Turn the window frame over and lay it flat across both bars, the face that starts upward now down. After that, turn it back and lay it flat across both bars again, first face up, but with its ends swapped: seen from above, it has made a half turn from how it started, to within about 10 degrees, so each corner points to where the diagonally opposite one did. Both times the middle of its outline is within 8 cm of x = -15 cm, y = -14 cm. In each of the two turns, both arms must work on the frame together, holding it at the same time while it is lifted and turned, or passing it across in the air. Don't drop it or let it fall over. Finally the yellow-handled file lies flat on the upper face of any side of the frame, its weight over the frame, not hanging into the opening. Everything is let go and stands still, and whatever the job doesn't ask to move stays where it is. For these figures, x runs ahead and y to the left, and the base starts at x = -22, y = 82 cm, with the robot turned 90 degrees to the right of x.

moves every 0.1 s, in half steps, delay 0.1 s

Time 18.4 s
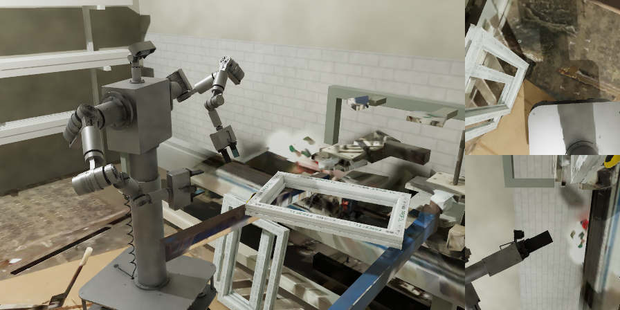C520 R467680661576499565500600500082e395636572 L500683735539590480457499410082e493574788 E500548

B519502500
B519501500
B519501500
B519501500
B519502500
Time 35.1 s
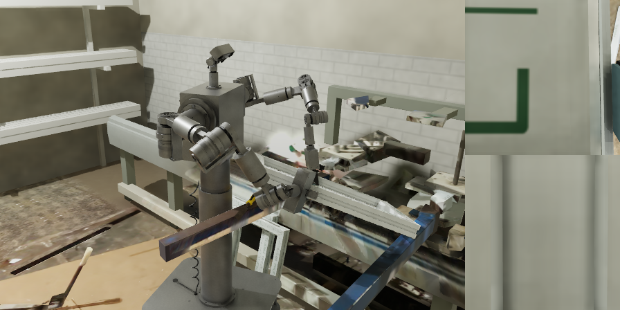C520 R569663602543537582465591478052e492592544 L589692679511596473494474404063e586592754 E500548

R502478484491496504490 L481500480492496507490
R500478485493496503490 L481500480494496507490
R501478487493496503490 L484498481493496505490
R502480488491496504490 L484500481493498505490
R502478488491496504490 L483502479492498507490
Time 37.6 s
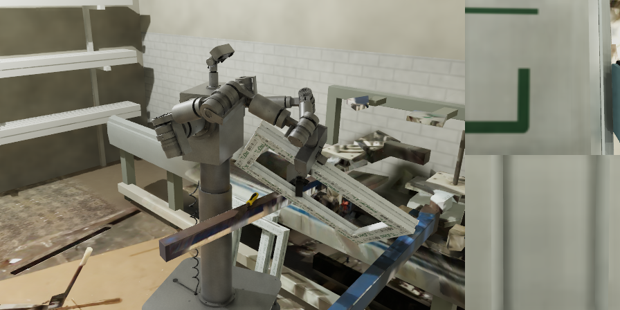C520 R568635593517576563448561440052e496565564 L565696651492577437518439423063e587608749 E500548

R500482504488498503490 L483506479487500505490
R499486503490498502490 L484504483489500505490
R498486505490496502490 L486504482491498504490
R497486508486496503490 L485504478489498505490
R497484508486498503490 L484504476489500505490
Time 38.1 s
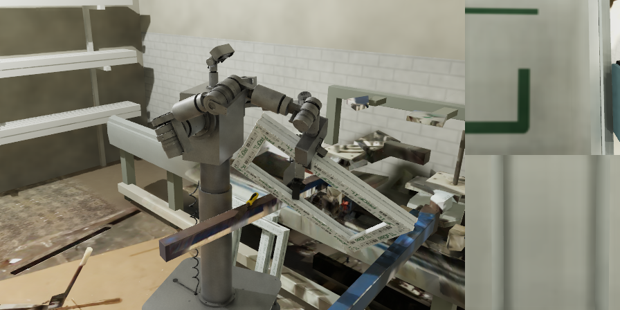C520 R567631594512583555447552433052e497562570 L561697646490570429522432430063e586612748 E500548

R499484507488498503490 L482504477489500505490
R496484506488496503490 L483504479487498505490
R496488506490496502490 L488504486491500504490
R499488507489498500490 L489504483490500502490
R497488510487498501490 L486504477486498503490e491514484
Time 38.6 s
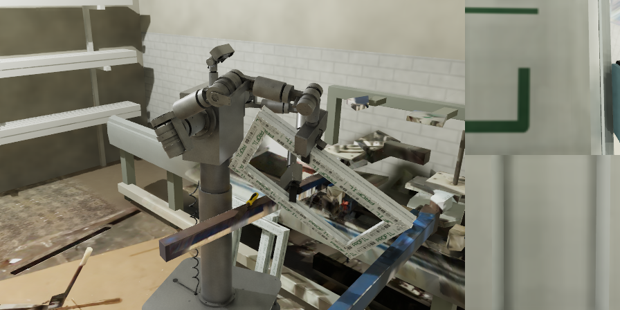C520 R566627596509589546445542428052e498558577 L557698641487561422525426438063e584617745 E500548

R496488512486496503490 L485504478488500503490
R496486512486498503490 L482504477486500503490
R496486512486498502490 L484504476486500503490
R497492508492498501490 L490504487493500503490
R497494508492498501490 L490502485493500503490
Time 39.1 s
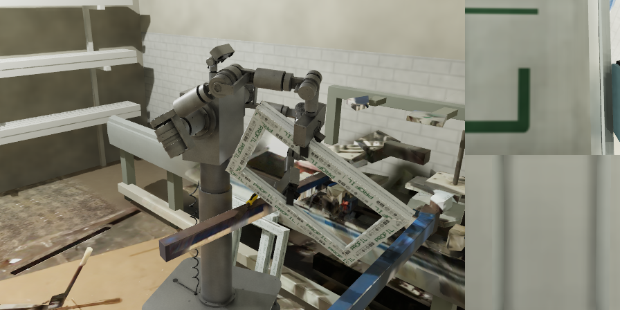C520 R565624599506593535444532423052e498555585 L553700635486551415528420447063e582624743 E500548

R495492513487498501490 L486502477488500503490
R493488516486498502490 L485504478486500503490
R493488516486498503490 L483504479486500503490
R494490517486498503490 L484504476486498503490
R494492517486498502490 L486504477486500503490
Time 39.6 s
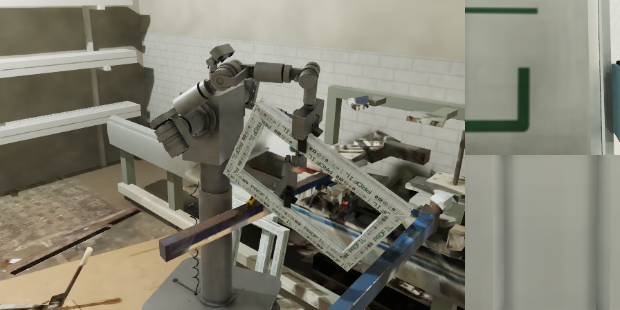C520 R563621602503597524444521420052e498553592 L550700629485541410530415457063e579632742 E500548

R493494516486498502490 L485502480486500503490
R493494516487498501490 L488502481488500503490
R495496515489498500490 L487502484490500502490
R496496510490498502490 L490502485490500502490
R496496510490498502490 L490502487491500504490
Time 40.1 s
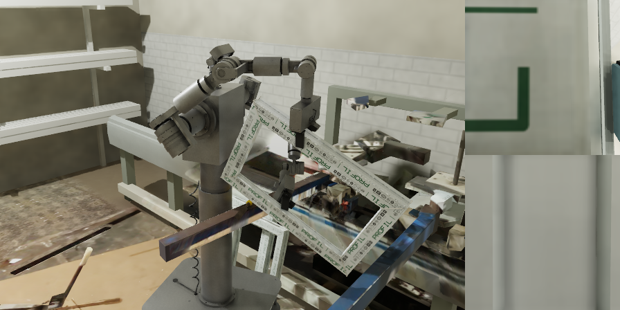C520 R562620607501599512444511418052e497551601 L547701624485530406531411467063e574639739 E500548

R496498510492498501490 L493500488494500500490
R497498508494498500490 L494500490494500500490
R497498508494498500490 L494500490493500503490
R495498509494500500490 L495500489494500502490
R497498508494498500490 L494500491494500500490
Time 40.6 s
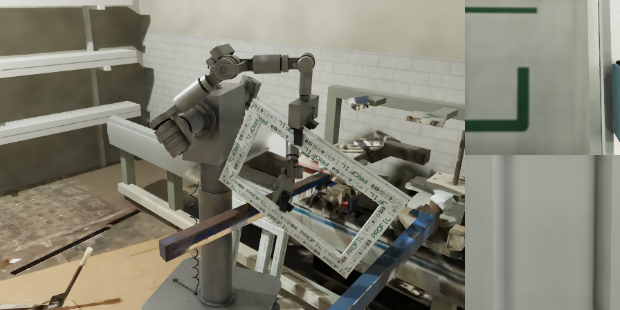C520 R561619609500600506444505417052e497550606 L545701621484523404532409473063e570643736 E500548

R498498505 L495500493e490518502
R498500505496498500490 L497500493496500502490
R498500505 L497498493
R498498505496500502490 L498500494496500502490
R497500503 L496500495
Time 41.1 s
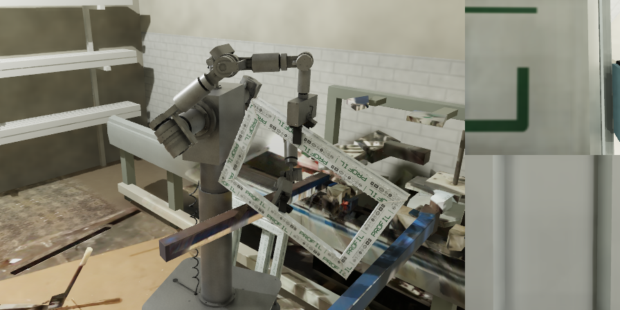C520 R560619611500600501444501417052e496550609 L544701619484519403532408476063e568646735 E500548

R499500503496500500490e498498494 L496500495496498502490
R497500503 L498498494
R498500505 L498500496496500502490
R499498503498500501490 L498498496
R499498503496500502490 L498498494
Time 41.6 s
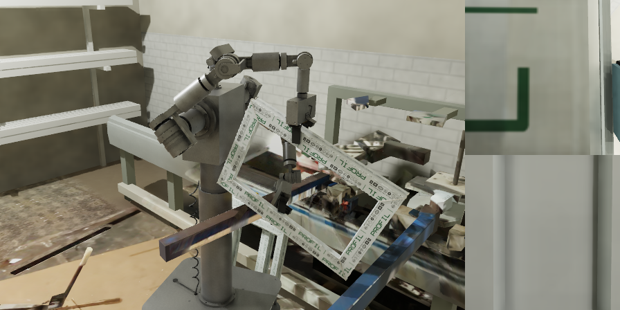C520 R559619612500600499444499417052e496549609 L543702618484516403533408479063e566648735 E500548

R499500503 L498498494496500502490
R499500503497500499490 L498500496e491516504
R497500503496500500490 L498500496498500501490
R499498503 L500498494
R499498503 L498500494496500502490
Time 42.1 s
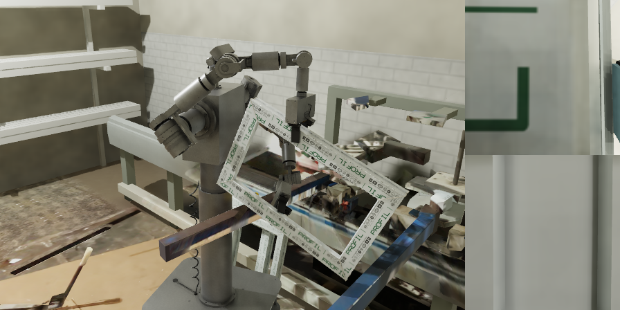C520 R559618613500600496444497417052e496549611 L543701617484514402533407481063e564650734 E500548

R499500503498500501490
hold
hold
hold
hold
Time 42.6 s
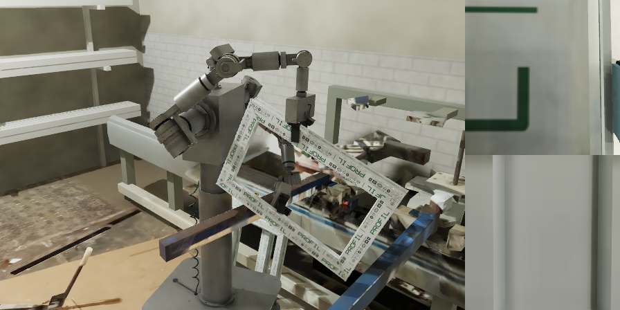C520 R559618614499600495444495417052e497550612 L542701616483512402533407483063e563651734 E500548

L500500500500500500519
L500500500500500500519
L500500500500500500513
hold
hold
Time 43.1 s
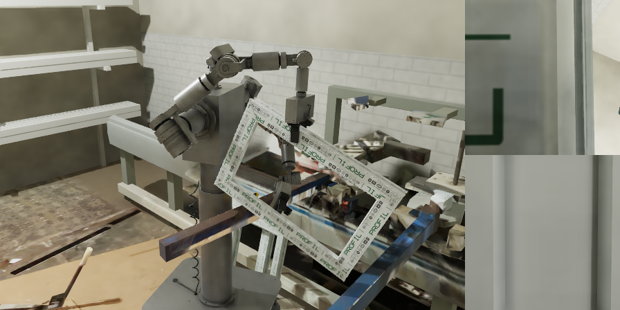C520 R558619613498600495445495417052e497550612 L542700616484512402534407483081e563651734 E500548

hold
L503498512
L503498524
L506498526
L506498526
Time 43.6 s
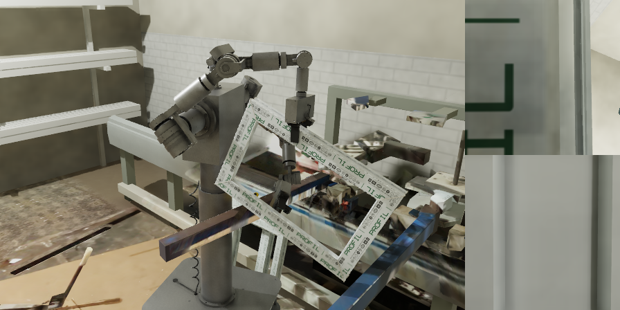C520 R558619613498600495445495417052e497550612 L542700619483512402533407483081e565651737 E500548

L507496527
L505498522
L504498520
L505498524
L507498527
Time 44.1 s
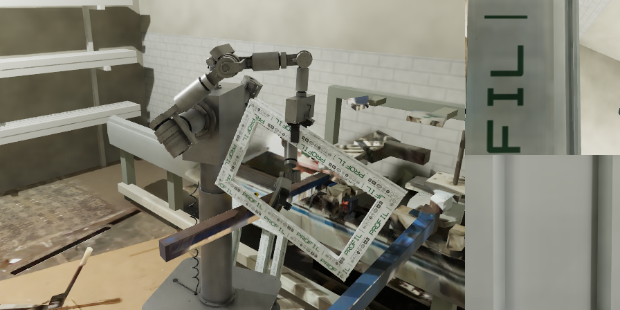C520 R558619613498600495445495417052e497550612 L543699626483512402534407483081e570651743 E500548

L505498528e514508533
Re501498487 L506496526
Re501498487 L506496519
R500496489502506499490 L507500517
R498490479504512500490 L507502517500498500500
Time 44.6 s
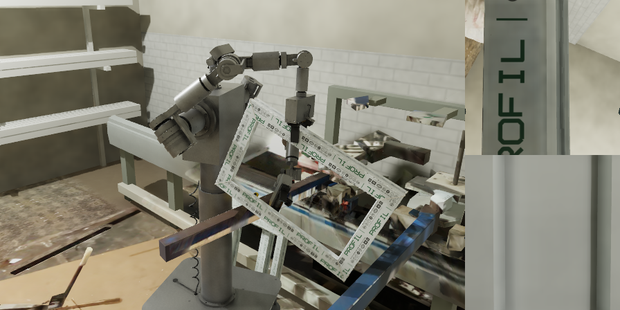C520 R558619613498600495444495417052e497550610 L545698632484512402534407483081e574651750 E500548

R497488476506516500490 L508502519
R497492482504512498490 L506502515
R496492480504512500490 L510506513501498497500
R497490477506516500490 L516508517503496497500
R497490476506520500490 L519510520
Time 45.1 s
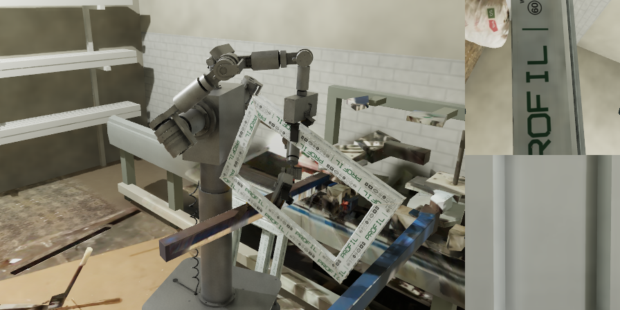C520 R558616607498600500434499425052e496549605 L548699636485512402532407483081e576652754 E500548

R497492482504516500490 L512508514502498499500
R498494484504514498490 L513508512503496497500
R498494484504516498490 L519510514503496497500
R497492482504520500490 L521512515504496498500
R496494484504516500490 L518510512504496498500
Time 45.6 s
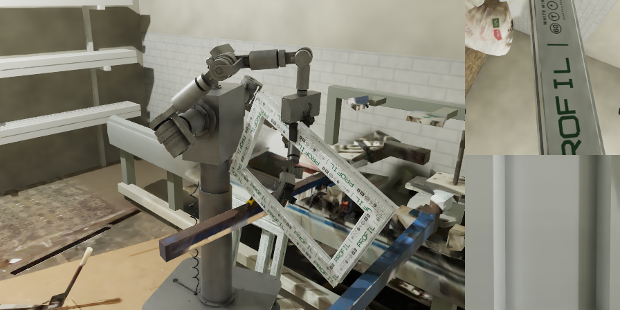C520 R557614602499600504422502438052e494548601 L552701640489515402531407482081e577652759 E500548

R497496488504514500490 L518512512503496497500
R497496488503516501490 L520512511503494497500
R498496486503520501490 L521514513503494497500
R498496490503516501490 L515510511
R499498492504516500490 L516510508504496498500
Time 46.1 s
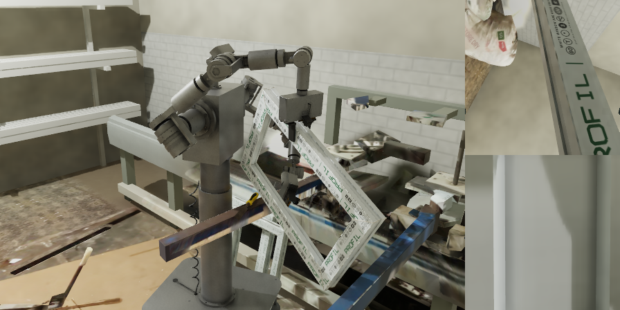C520 R556612599500600508412504452052e494547598 L557704643494518402530406481081e578653762 E500548

R498500490504520500490 L521512509503494497500
R496498491503524501490 L522514511503496497500
R498498494501514502490 L514510507
R500500494503512501490 L516508507501496497500
R500502494504520500490 L520512511502494495500
